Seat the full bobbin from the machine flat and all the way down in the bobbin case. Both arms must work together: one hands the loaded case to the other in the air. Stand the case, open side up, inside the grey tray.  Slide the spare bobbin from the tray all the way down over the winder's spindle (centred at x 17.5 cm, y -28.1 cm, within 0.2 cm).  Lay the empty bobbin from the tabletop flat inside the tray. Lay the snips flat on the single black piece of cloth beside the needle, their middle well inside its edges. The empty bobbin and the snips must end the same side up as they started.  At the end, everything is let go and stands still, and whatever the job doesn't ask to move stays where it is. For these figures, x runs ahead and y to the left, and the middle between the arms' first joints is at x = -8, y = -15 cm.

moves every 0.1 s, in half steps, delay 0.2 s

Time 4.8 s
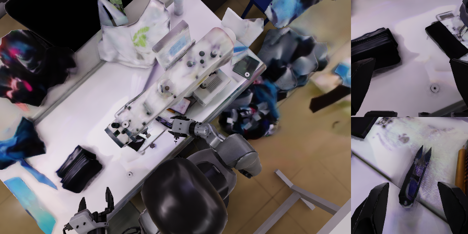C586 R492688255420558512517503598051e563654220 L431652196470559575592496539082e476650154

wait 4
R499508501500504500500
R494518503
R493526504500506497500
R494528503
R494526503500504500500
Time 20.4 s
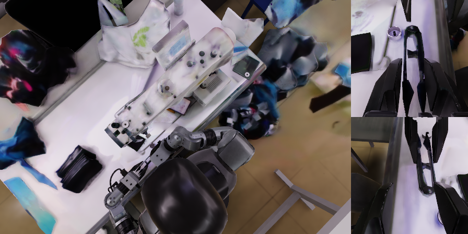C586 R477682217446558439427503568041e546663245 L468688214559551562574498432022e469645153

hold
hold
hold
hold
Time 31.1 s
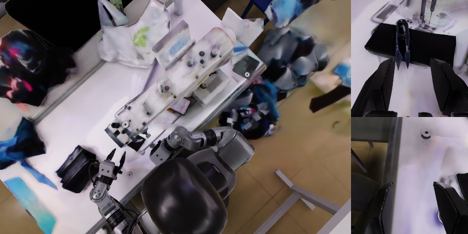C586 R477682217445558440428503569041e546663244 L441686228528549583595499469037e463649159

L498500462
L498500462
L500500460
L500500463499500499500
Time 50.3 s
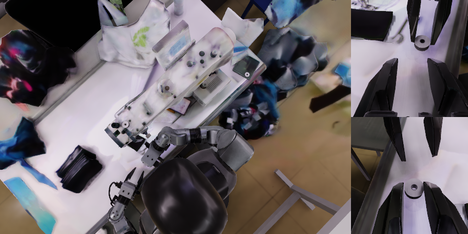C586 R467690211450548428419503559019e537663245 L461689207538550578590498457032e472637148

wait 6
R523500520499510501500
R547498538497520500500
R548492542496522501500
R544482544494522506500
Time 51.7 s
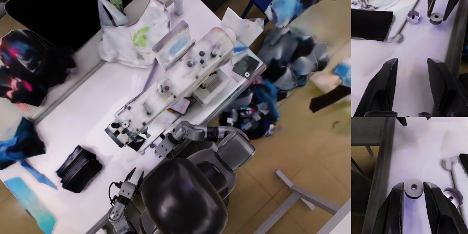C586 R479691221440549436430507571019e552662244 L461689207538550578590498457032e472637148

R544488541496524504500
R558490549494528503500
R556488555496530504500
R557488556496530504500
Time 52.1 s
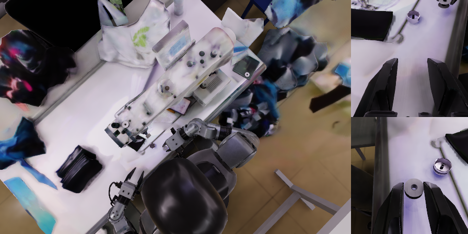C586 R488690229431547446443509581019e564657240 L461689207538550578590498457032e472637148

R557490556497530503500
R557490556497532503500
R561494558499534501500
R560496556499532501500
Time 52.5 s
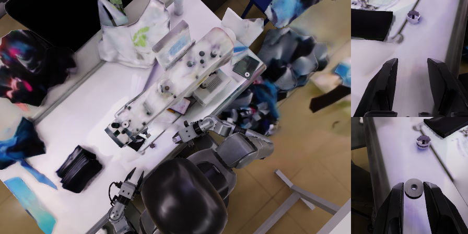C586 R499689238422546458458510590019e573650237 L461689207538550578590498457032e472637148

R561496558500532500500
R565498559499534499500
R563500553499532499500
R563500556500532497500
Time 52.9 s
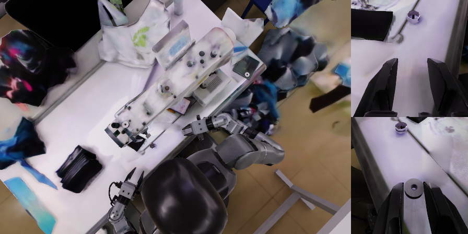C586 R509688247415546473475511596019e578644232 L461689207538550578590498457032e472637148

R567500557500534497500
R564500552500532497500
R565500553500534497500
R570500555501536496500
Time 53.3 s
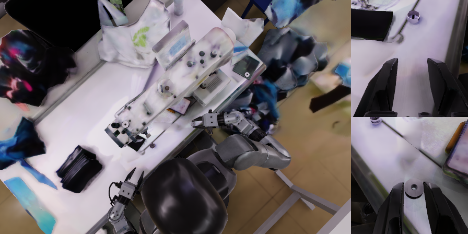C586 R518688256412546489494511599019e580640229 L461689207538550578590498457032e472637148

R564500549500534494500
R565500550500534494500
R570500555503538494500
R565500548503534494500
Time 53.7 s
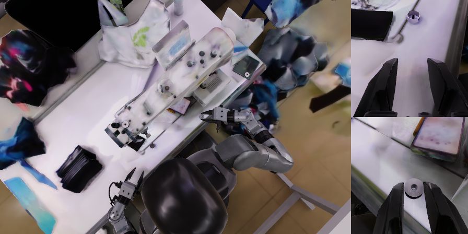C586 R527688265412547505512511599019e581638227 L461689207538550578590498457032e472637148

R567500549503534494500
R573498555501538493500
R564498546500534494500
R568498548501536493500
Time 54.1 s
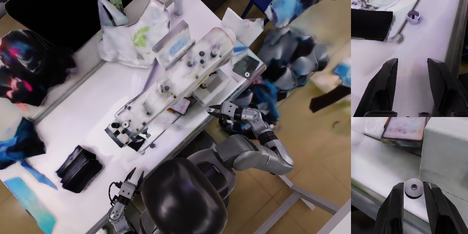C586 R536688273415548521530510595019e581638226 L461689207538550578590498457032e472637148

R574498553501540493500
R565498545501534493500
R568496548501536496500
R574494553503540494500
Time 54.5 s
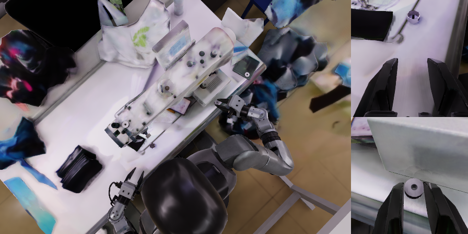C586 R544688281422550537547509588019e581638225 L461689207538550578590498457032e472637148

R565494545501534496500
R570492546501534496500
R575490555503540494500
R567492546501534493500
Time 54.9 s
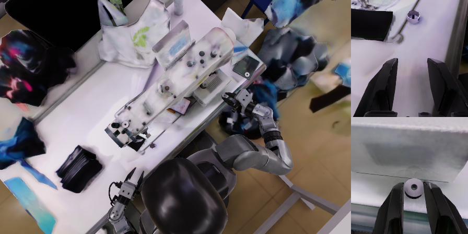C586 R551688287429550550561508579019e581638226 L461689207538550578590498457032e472637148

R568490548501536493500
R575488552503540494500
R568488545501534496500
R571488545501534496500
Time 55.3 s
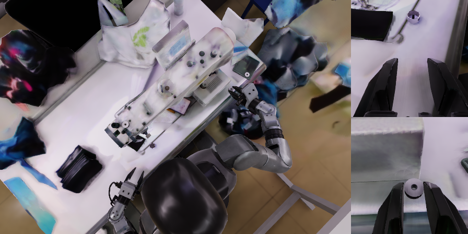C586 R559687295439550562574507567019e580639227 L461689207538550578590498457032e472637148

R575488552503538494500
R568488545503534494500
R565490539503532494500
R561490535501528496500
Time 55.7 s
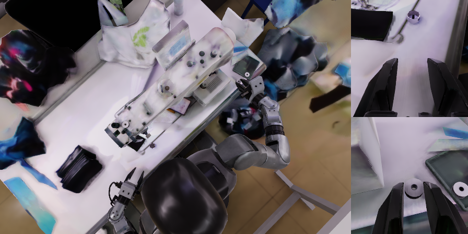C586 R567686303452550573585506552019e580640230 L461689207538550578590498457032e472637148

R560488533503528497500
R557488528501524496500
R548488522503520494500
R543490519503516494500
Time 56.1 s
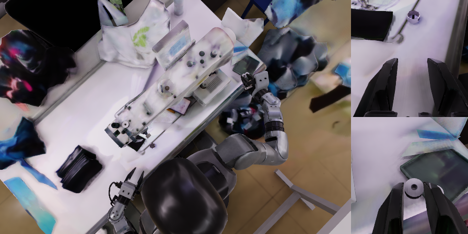C586 R574686310464549579592506539019e580641233 L461689207538550578590498457032e472637148

R538492515501514496500
R537494514501514496500
R537492511501512496500
R535492512501512496500
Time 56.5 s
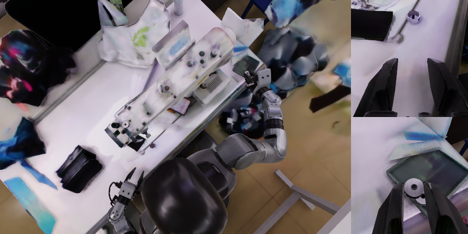C586 R577687313470549582595506531019e579642235 L461689207538550578590498457032e472637148

R537492511501512496500
R534492511504510496500
R530490507503508494500
R527488504503506494500
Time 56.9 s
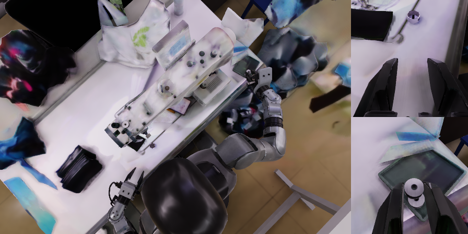C586 R579687315474550583596506527019e579643236 L461689207538550578590498457032e472637148

R523488503503504494500
R523486503501504496500
R523486503501504496500
R518492501
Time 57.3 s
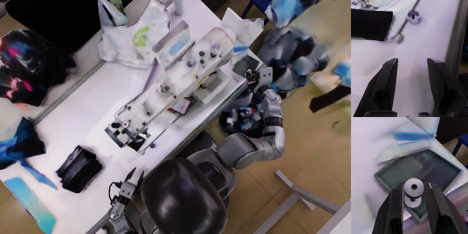C586 R580687315475549583597505526019e579643237 L461689207538550578590498457032e472637148

R511496500
R506498500
hold
hold
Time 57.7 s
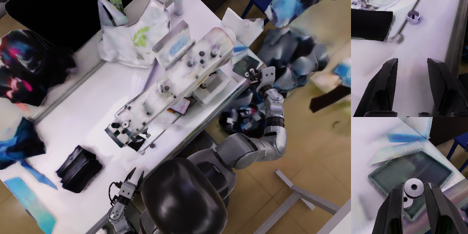C586 R583686315477549584597504524019e579643237 L461689207538550578590498457032e472637148

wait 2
R499502513500504500500 L501500504
R497504523501508499500 L503498508
R497508531500512500500 L504498510500502500500
R499512530499514499500 L507498513
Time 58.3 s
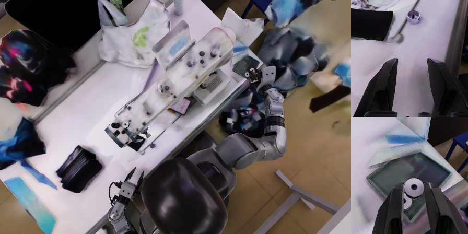C586 R583686317478549585597504523019e579643238 L461689208538550578590498457032e472637148

R499514530499512499500 L507498516500504500500
R497514528499512499500 L509498517
R499516527499512499500 L507500516500506500507
R497518528496512499500 L507502516499506501507
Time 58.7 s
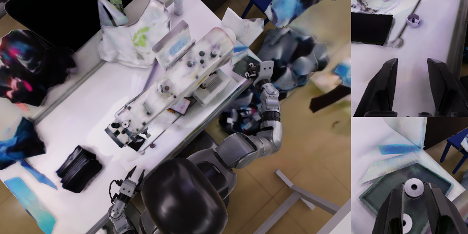C586 R582687323485548587599504515019e577645242 L462688210539550577590497457032e471637148

R497518525497510497500 L507502516
R497524517497506497500 L510500515500504500500
R499532507 L510500515500506500500
R499528504 L510500518
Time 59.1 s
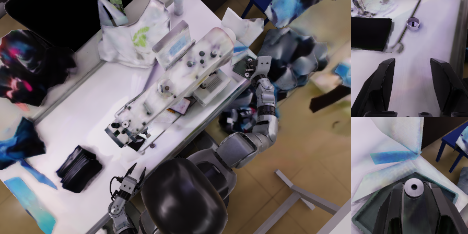C586 R582688328491548587600505508019e575646246 L463688212540551576589498455038e470638148

R497524500 L510498518499506499500
R494518497 L514494523
R493510499 L516492527500504500500
R492506500 L513492521
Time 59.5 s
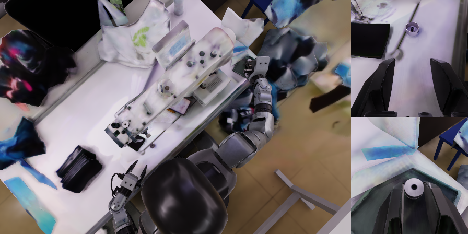C586 R583693329493549587600504505019e572648249 L464688215543551575588497452038e469639149

R490504501499498499514 L514494523
R490504501499498499510 L514494525499504501500
R487504502500496500505 L513494521
R491494494 L511496517
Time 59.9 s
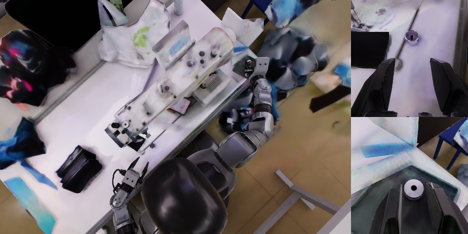C586 R583693328494549587600504505023e572648249 L466687218543551575587497452038e468639150

R496482487500500500500 L510498515
R496472484 L511496517
R496470484500510503500 L511498517
R494472483500514503500 L510498515
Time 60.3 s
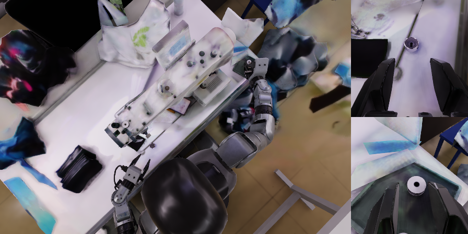C586 R582692327493550586600502507029e573648247 L468686222544552574587497451038e467639151

R493474479500518503500 L510498515
R494480486500512503500 L509498511
R496492484499520501500 L509500511
R498504482496532501500 L509502514
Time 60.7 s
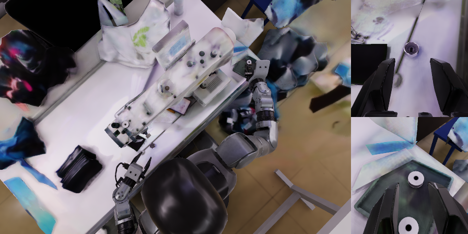C586 R582689323499551586600502500029e575647241 L469686223544552573587497450038e466640151

R498504482497526503500 L507500513
R496492484499516501500 L507500510
R497488480500512500500 L507500507
R494486477499512501500 L507500510
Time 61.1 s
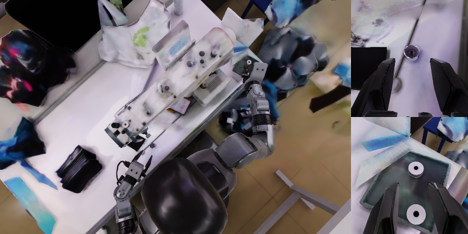C586 R581689320510553584599503486029e574649238 L470687225544552573587497450038e466641152

R494486477499512501500 L506500508
R494486480499510501500 L506500508
R496490487500508503500 L504500507
R498494487500508503500 L504500507
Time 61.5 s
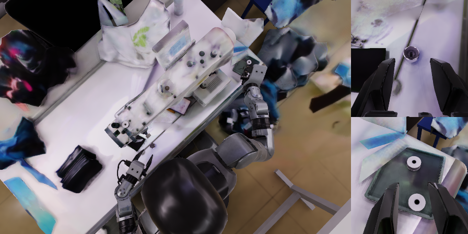C586 R580688316516554583598502479029e574649235 L470687226544552573587496450038e466642152

R498496484500508500500 L504500507
R497496483500510500500 L503500506
R496496484500508500500 L503500506
R496500484499508501500 L503500506
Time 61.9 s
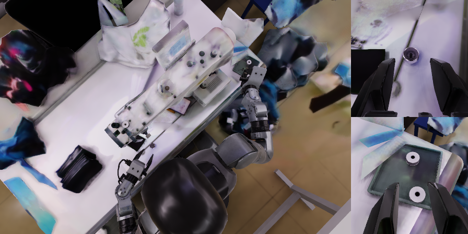C586 R579687314519554582597503475029e573650233 L471687226544552573587496450038e466642153

R497498486499506501500 L503502506
R496500487499506501500 L501502504
R497498489 L503502503501502501500
R497500489499506501500
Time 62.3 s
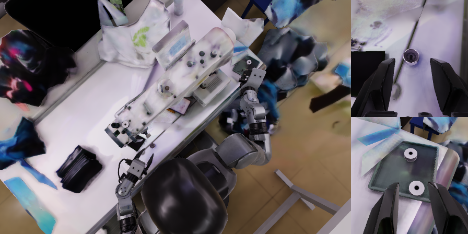C586 R579687312523554581596503471029e572650231 L471687227544552573586497450038e466643153

R497500489 L500502503
R497500489499504501500
R497502494500504500500 L500502503
R499506496 L501504501
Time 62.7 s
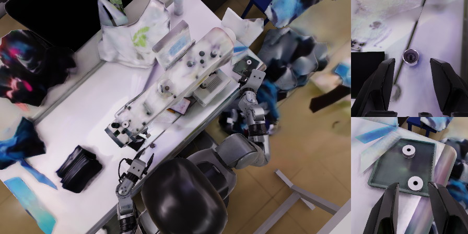C586 R579687310525554580595503468029e572651230 L471688227544552573586497449038e466643153

R500508497 L503504503
R504508499499504499500 L501504501
R503508500 L500504503
R503508500 L500504503
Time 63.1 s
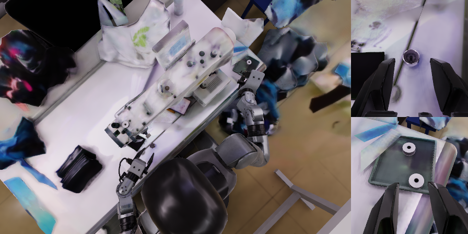C586 R578687310526555579594503467029e571651229 L471688227545551573586498449038e466644153

R504510499499504499500 L501504504
R503506500 L501504501
hold
R503500497
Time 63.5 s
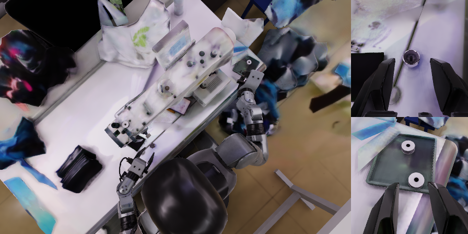C586 R578689310528555579594503465029e570652230 L472689228545551573586498449038e466644154

hold
hold
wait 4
R503506503
R506514508
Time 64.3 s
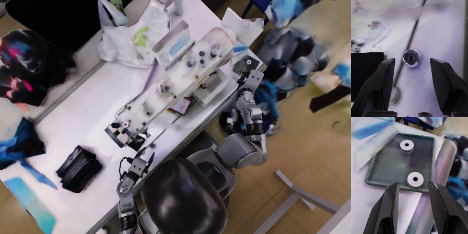C586 R579689310528555578593503464029e570652230 L472689228545551573586498449038e466644154

R506512508
R507512507
R506510508
R506512511
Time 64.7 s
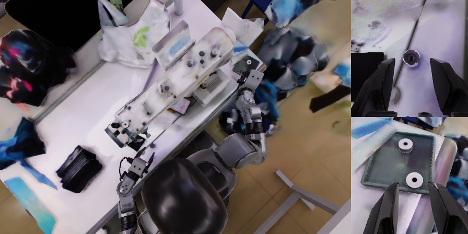C586 R579690311529555578593502464029e570653231 L472689228545551573586498449038e466644154

R506512511
R507510510
R506510508
R504508507
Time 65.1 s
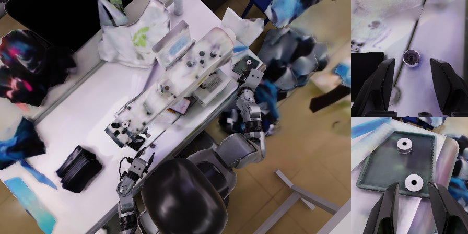C586 R580692312529555578593503464029e569653233 L472689228545551573586498449038e466644154

R501504507
R501502504
R499500504
hold
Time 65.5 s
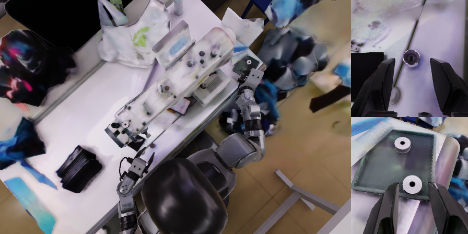C586 R581694313529555578593502464029e569653234 L472689228545551573586498449038e466644154

hold
hold
hold
R500502503
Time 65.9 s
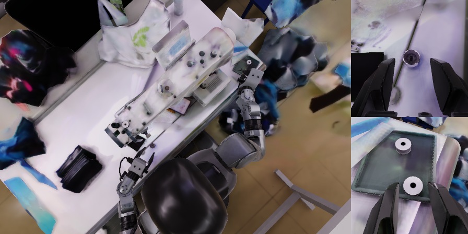C586 R581694313529555578593502464029e569653234 L472689228545551573586498449038e466644154

R499502504
R499502504500500500494
R500500503500500500494
R500500500500500500488
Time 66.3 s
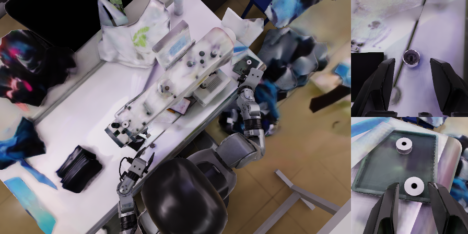C586 R581694314529555578593502464028e569654234 L472689228545551573586498449038e466644154

R500500500500500500488
R500500500500500500489
R500500500500500500489
R500500500500500500494
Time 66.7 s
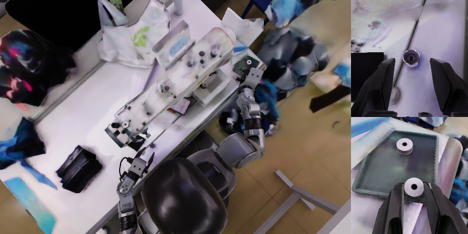C586 R581694314529555578593502464019e569654235 L472689228545551573586498449038e466644154

R500500500500500500494
R500496500500500500494
R500494500500500500504
R500484500
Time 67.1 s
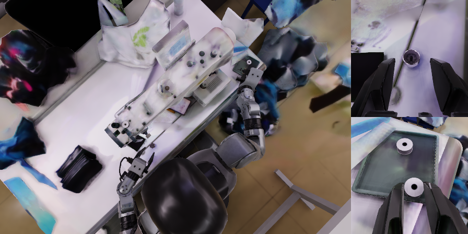C586 R581694314529555578593502464019e569654235 L472689228545551573586498449038e466644154

R500478500
R500472500
R500472500
R500480500
